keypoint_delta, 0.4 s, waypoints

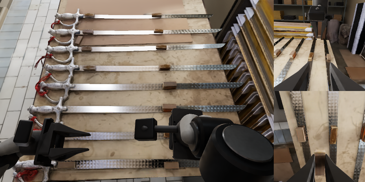R 103 438 83, -4 100 1, 6 -1 100, 15. L -121 415 76, 100 -2 1, 1 -1 -100, 31. Camera 552, 0 89 45, 100 0 0

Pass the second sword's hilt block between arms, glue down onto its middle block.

R499516512504501503503501491 L500500500500500495500500504
